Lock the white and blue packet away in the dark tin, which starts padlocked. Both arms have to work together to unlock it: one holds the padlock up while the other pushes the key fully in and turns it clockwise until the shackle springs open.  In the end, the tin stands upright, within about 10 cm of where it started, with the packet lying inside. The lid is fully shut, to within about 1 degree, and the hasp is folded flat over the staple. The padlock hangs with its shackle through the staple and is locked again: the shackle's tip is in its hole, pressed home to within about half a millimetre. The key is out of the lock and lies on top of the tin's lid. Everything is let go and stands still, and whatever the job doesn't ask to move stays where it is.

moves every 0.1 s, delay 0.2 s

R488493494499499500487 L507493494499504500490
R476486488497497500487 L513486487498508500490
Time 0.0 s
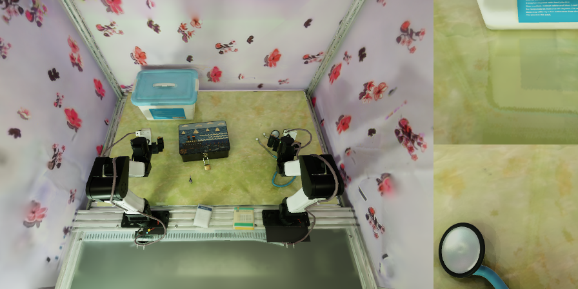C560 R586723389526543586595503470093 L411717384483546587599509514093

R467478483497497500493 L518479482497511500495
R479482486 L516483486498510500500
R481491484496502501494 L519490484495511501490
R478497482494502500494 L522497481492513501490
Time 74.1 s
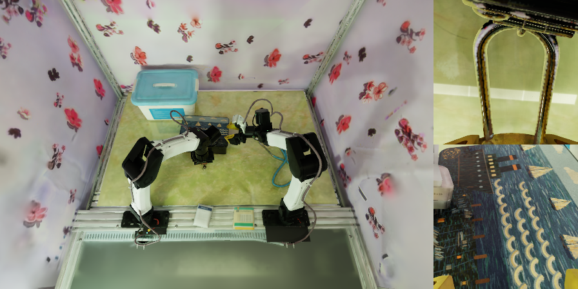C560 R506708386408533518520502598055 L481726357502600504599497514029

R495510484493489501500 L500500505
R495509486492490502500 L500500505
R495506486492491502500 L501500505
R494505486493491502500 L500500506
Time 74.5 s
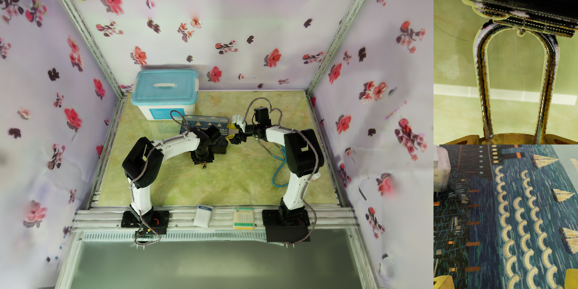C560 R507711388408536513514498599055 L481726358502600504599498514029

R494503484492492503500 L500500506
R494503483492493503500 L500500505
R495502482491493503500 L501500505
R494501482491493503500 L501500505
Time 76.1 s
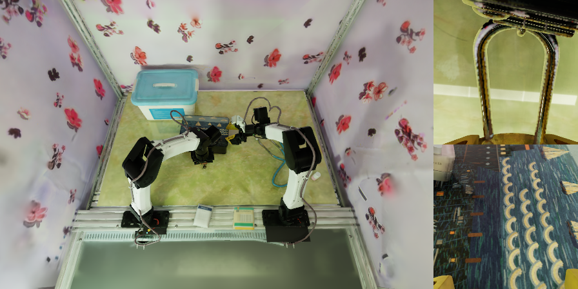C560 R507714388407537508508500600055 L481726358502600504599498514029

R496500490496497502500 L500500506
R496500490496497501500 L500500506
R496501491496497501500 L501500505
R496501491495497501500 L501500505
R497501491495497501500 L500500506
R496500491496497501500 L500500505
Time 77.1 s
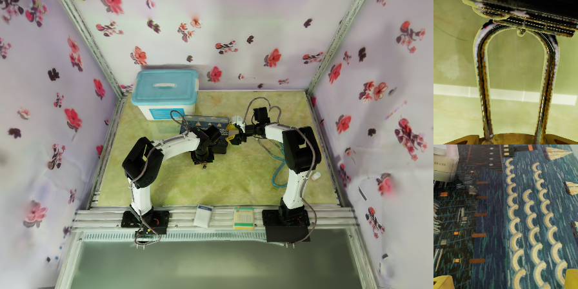C560 R506714387407536506507501600055 L481726358502600504599498514029

R496500492496497501500 L500500505
R496500492496498501500 L500500506
R496500492496498501500 L500500506
R496500492496498502500 L501500505
R497500492497498501500 L500500505
R496500492496498501500 L501500505
R496500492496498501500 L500500505
R496500492497498501500 L500500505
R497500492497498501500 L501500506
R497500492497498501500 L501500505
R497500492496498501500 L500500505
R496500492496498501500 L500500506
R496500492496498501500 L500500505
R496500492496498501500 L500500505
R497500492497498501500 L500500505
R497500492497498501500 L501500506
R497500493497498501500 L500500505
R497500493497498501500 L501500505
R498500493496498501500 L501500505
R497500493497498501500 L501500505
R497500493497498501500 L501500505
R497500493497498501500 L501500505
R497500493497498501500 L501500505
R497500493497498501500 L501500504
R498500493497498501500 L501500504
R498500493497498501500 L502500503
R498500493497498501500 L502500503
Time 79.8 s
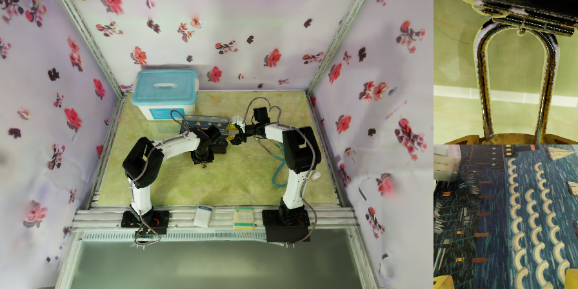C560 R506714387407536506507502600055 L481726358501600505599498514029

R498500494497498501500 L502500503
R498500494497499501500 L502499503
R498500495 L502499502
R498500495 L502499502
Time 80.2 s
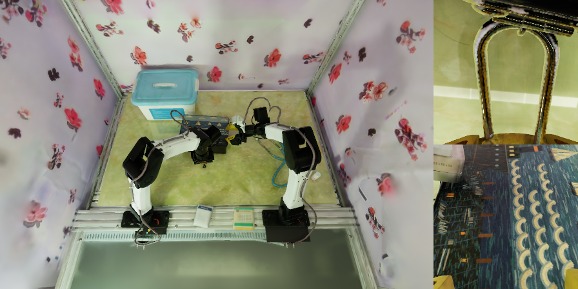C560 R506713386407536505506502600055 L481726358501600505599498514029

R498500495 L502500502
R498500495 L501500503
R498501495 L501500503
R498501495 L501500502
R498500495 L502500502
R498500495 L502500502
R498504493 L501500502501500499508
R498508491498501501500 L501500502
R499518490495502499500 L501500502
R501527489493503496500
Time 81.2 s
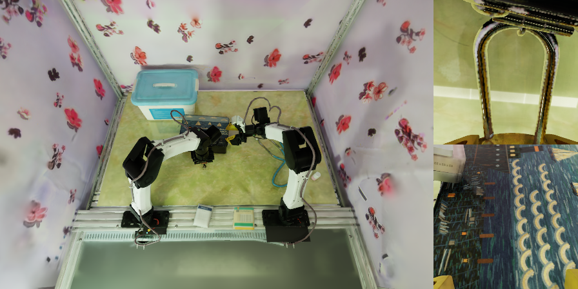C560 R506714386407536505507503600055 L481726358501600505599498514030

R503532490491504493500 L501498501
R506542488487505491500 L502497500
R508549485485506488500 L503494499503501499500
R510556483482507486500 L504490499505501498500
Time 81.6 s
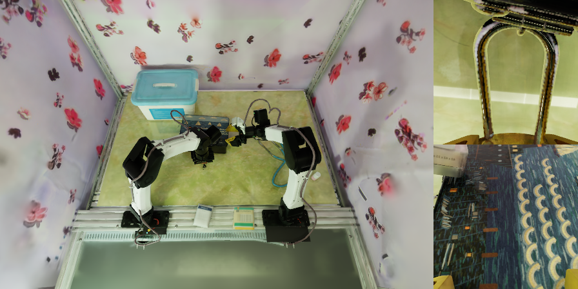C560 R506715385407535506507503600055 L481726358501600505599498514030

R510554483483507486500 L505487500511500499500
R510554483483507486500 L505484500516500499500
R510554483483507486500 L505481500522499499500
R510554483483507486500 L506477501525499497500
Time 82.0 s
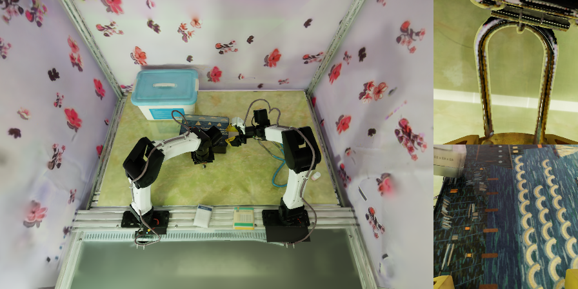C560 R506715385406535505507503600055 L480726358498600509599501514030

R510554483483507486500 L507475503527498497500
R510554483483507486500 L507475506528498496500
R510554483483507486500 L507474508530497496500
R510554483483507486500 L507472511531497496500
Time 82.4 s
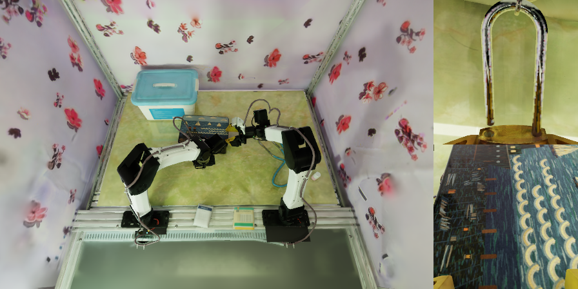C560 R506715385406534505507503600055 L480723357494596529599502514030

R510554483483507486500 L506468514533495496500
R511554484483507486500 L506465517534495495500
R511554483483507485500 L504463519535494494500
R511554483483507485500 L503460521537493493500
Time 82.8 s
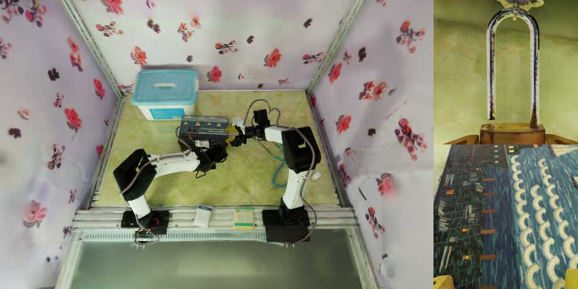C560 R506715385406534505507503600055 L481721356490586549599504514030

R511554483483507485500 L503459522536493493500
R511554483483507485500 L502457522536492493500
R511554483483507485500 L502459521531492492500
R511554483483507485500 L502461519527493491500
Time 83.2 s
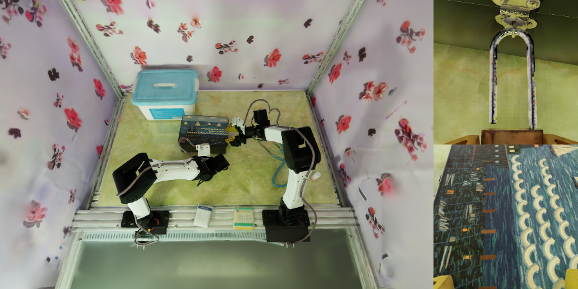C560 R506715385406534505507503600055 L481719356487573567599504514030

R508542486486505489500 L501472514518495491500
R505531489490503492500 L501480510512496492500
R502520491493502495500 L501487506507497493500
R500510493496501497500 L500493503503499494500
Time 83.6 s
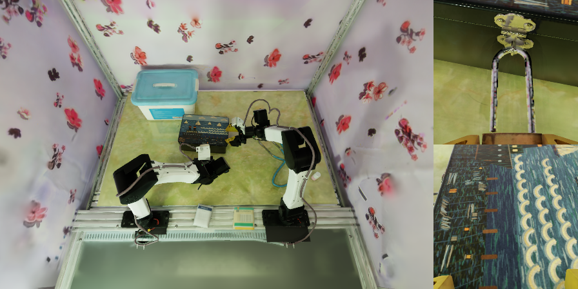C560 R506715386406534506507503600055 L481717357486565575599503516030

R507506494497501497500 L500493503503499494500
R514502493497501498500 L501493503503499494500
R518502493497500498500 L501493502503499494500
R520501493498500498500 L502492502503499494500
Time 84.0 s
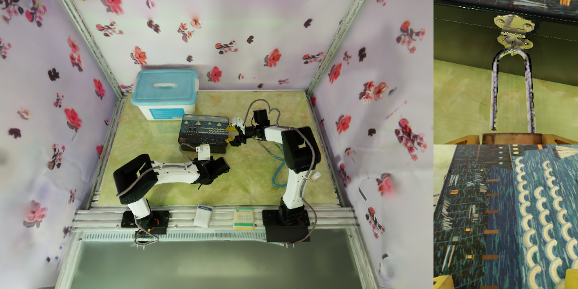C560 R506715386406534506507503600055 L481717357486565575599503516030

R516507494 L501492502503499494500
R512512494 L501492502503499494500
R506509494 L501492502503499494500
R503513494 L501492502503499494500
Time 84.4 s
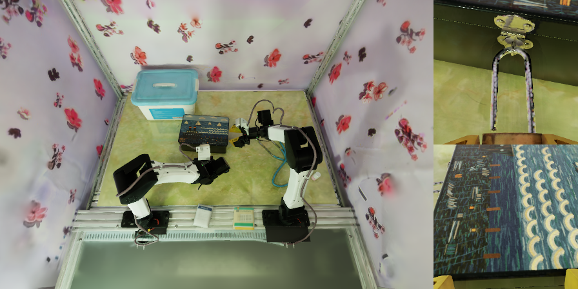C560 R511716385406534505507504600055 L481717357486565575599503516030

R501517493 L501492502503499495500
R501519493 L501493501503499495500
R500519494 L500494501503499496500
R498516495 L499495501502499497500
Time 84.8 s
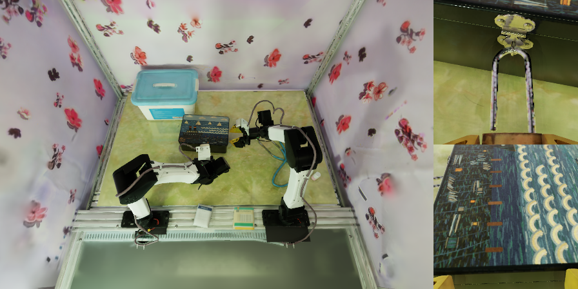C560 R511717385406535505506503600055 L481717358487565575599502516030

R496515496 L499495500502499497500
R495514497 L499495500502499497500
R495513496 L499495500502499497500
R496511495 L498495500502499497500
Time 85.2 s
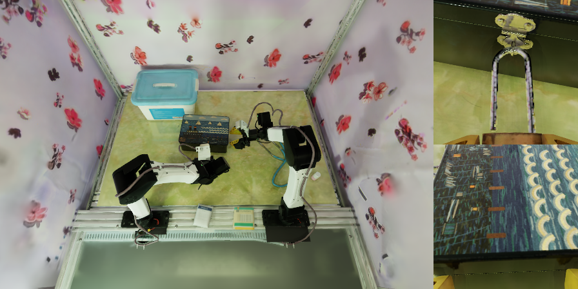C560 R511720385406535505506504600055 L481716358488565575599500516030

R496510495 L499495501502499497500
R496509495 L499494501502499497500
R497509495 L500494501502499497500
R497509494 L500494501502499497500
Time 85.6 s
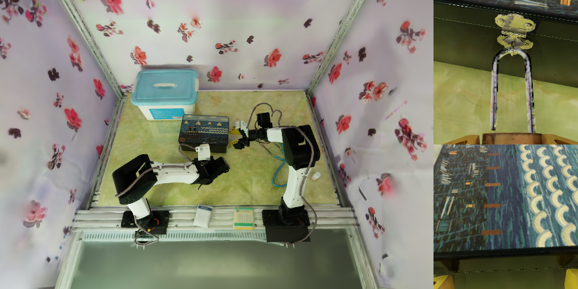C560 R511721385406534505506503600055 L481717358488565575599500516030

R497509494 L500494501502499497500
R497509494 L500494501502499497500
R497509494 L500494501502499497500
R497509494 L500495501502499498500
R497508495 L500496501
R499505498 L499498500
R499503499 L499498501
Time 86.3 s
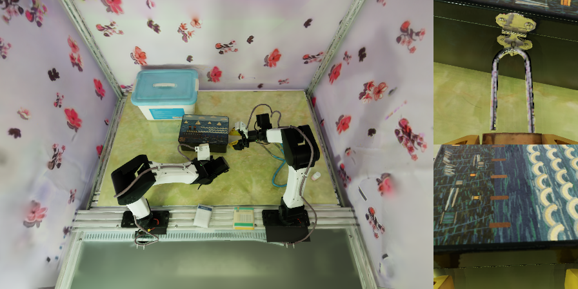C560 R510722384406535505507504600055 L481716358488564576599498516030

R499503499 L499498501
R499502499 L500498501
R499502499 L500498501
R499502499 L500498501
R499502499 L500498501
R499502499 L500498501
R499502499 L499498501
L499498501
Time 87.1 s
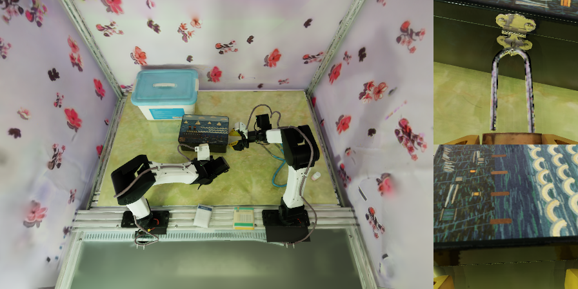C560 R510723384407535505507505600055 L481716358488564576599498517030

L500498501
L500498501
L500498501
L500498501
L500498501
R496504500 L504499500499502503490
R491507500500499501500 L508500500497503506490
R487506497500497501500 L517501500495506507490
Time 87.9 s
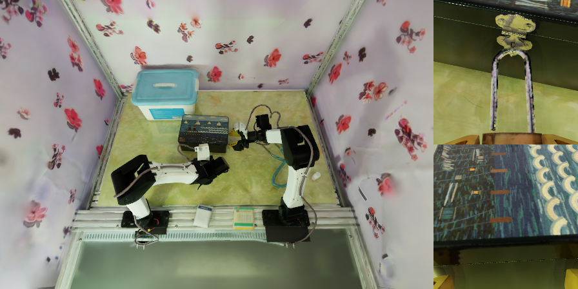C560 R510723384407536505507504600055 L481716358488564576599498517030

R485502493500496502500 L527501502494508506490
R485496491500495503500 L540501503495511504490
R483494487500493503500 L551500503495513500490
R483493487500493504500 L549499503496514501490
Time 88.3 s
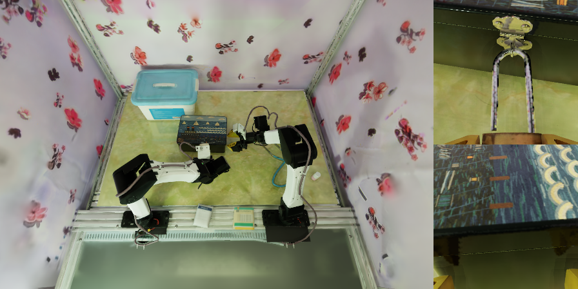C560 R509726384407536505507505600055 L480716357483566573598507517029

R483492486500492504500 L547498503496514502490
R482492485499492505500 L546497503497517502490
R483492485499492505500 L545498502497520502490
R483492485499492505500 L544499501497525502490
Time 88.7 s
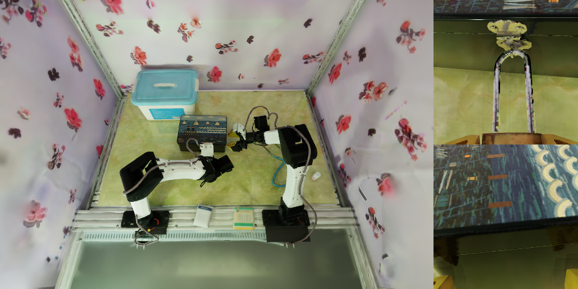C560 R509726384407537506508505600055 L480715358477566572597519514029

R483492485499492505500 L544500500497529502490
R483491485499492505500 L543501499497532501490
R483492485499492505500 L543500497496534499490
R483492485499492505500 L543500497497535499490
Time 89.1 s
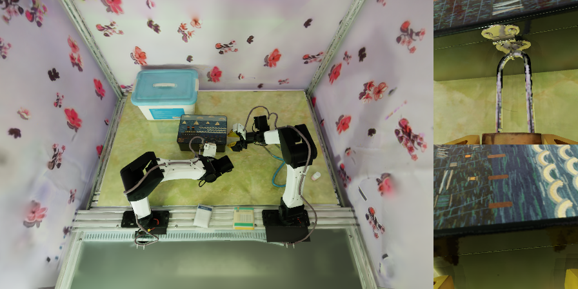C560 R509726385407537506508504600055 L480715359475563573593537500029

R483492485499492505500 L543500497497536499490
R483492485499492505500 L544499497497537499490
R483492485499492505500 L544499497497538499490
R484491485499492505500 L545499497498538499490
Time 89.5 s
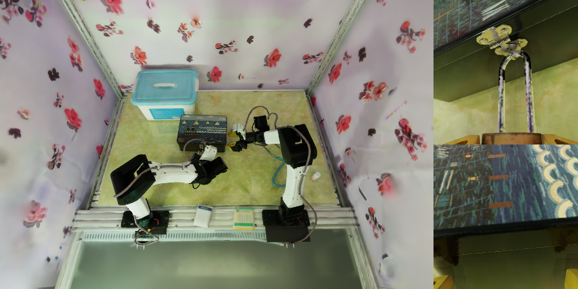C560 R509726384407537506508504600055 L479714359481561577586548484029

R484492486499492505500 L546499496498539499490
R485491486499492505500 L547498495499540499490
R486491487499493505500 L549498493499542499490
R487491488499493505500 L550498492500544499490
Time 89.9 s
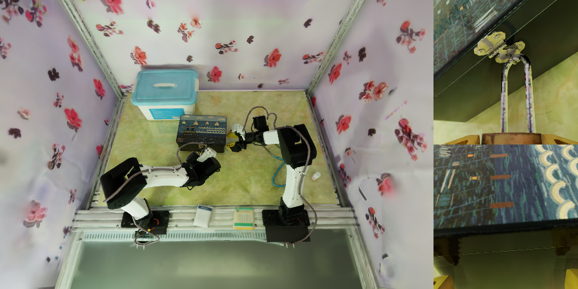C560 R508726384407537505507505600055 L476714360489557582572561467029

R488491489500493505500 L550498492501545500490
R487490488500493505500 L550499491501546501490
R487490488500493505500 L550499489502547502490
R487490487499493505500 L549500487502547502490
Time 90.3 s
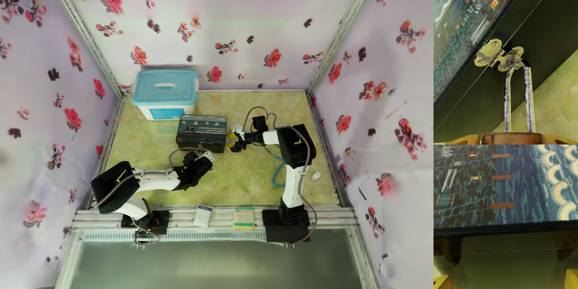C560 R507726383407537504507505600055 L476713361499552585557570457029

R487490487500493505500 L549501485503548503490
R486490487500492505500 L548502484504549503490
R486490486500492505500 L548503483504550503490
R486490486500492505500 L547505481504551503490
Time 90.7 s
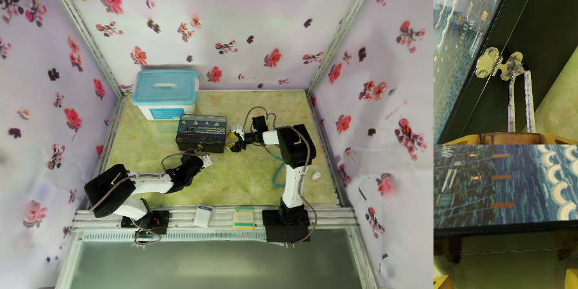C560 R507726383407537504507505600055 L475713361510548587540578452029

R486490486500492506500 L547507479504552504490
R486489486500492506500 L548506477505552504490
R486489486500492506500 L548506475506553504490
R485489485500491506500 L548506473507553503490
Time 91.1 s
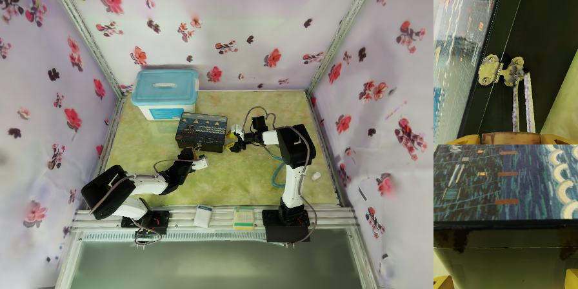C560 R507727383407537504506505600055 L473712363523542588524585453029

R484489484500491506500 L548507472507553503490
R485489484500491506500 L547507472508553502490
R484489484500491506500 L545506471509552501490
R485488484500491506500 L544506470510552500490
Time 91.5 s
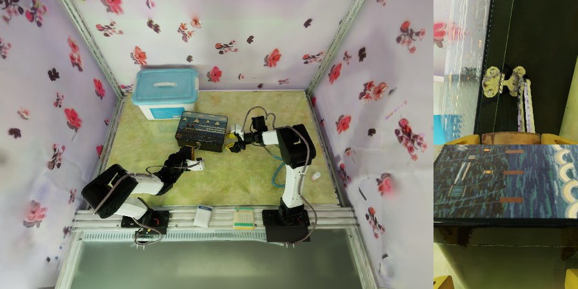C560 R506727383407537504506505600055 L473712364538535586508591459030

R485488484500491506500 L542505469510551500490
R485488484500491506500 L541504469511550499490
R485488484500491506500 L540503468511550499490
R485488484500491506500 L538503468511548498490
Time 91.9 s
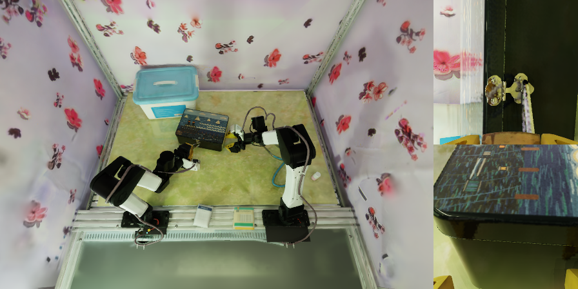C560 R506727383407537504506506600055 L472712366550529582497595468030

R485488484500491507500 L536504470510545498490
R485488484500491507500 L534503472508540498490
R485488484500491507500 L532502475508538497490
R485488484500491507500 L531502478509537497490
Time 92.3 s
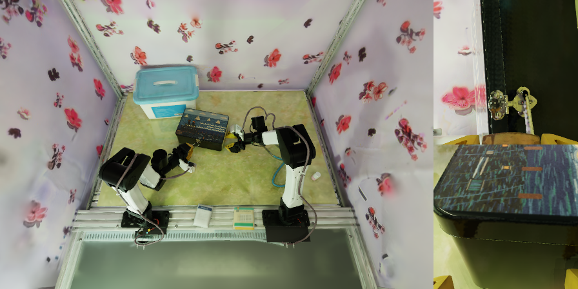C560 R506727383407537504506506600055 L471713365566521572490598481030

R485488484500490506500 L530501479509536497490
R485488484500490507500 L529500480506531497490
R485487484500490507500 L527499480504526498490
R484487484500490507500 L526499480503524498490
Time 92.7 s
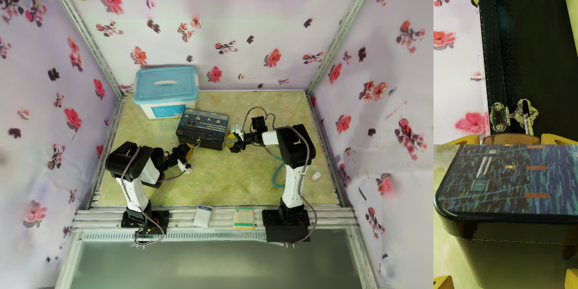C560 R506727383407537504507506600056 L472714365577516562488599490030

R484487484500490507500 L526499480503523498490
R484487484500490507500 L526499480502522497490
R484487484500490507500 L525499481502522497490
R484487484500490507500 L525499481502522497490
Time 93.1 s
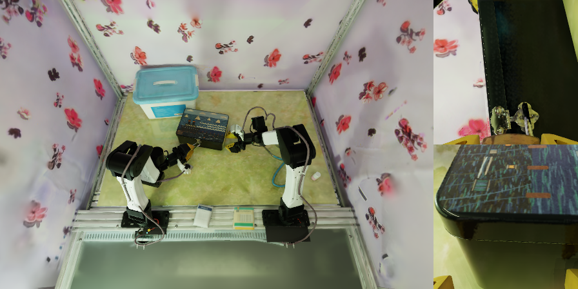C560 R506727383407537504507506600056 L472714364578515560487599492030

R484487484500490507500 L525499481502521497490
R484487484500490507500 L525499481502521498490
R484487484500490507500 L525499481502521498490
R488489486500491506508 L520499484501517498490
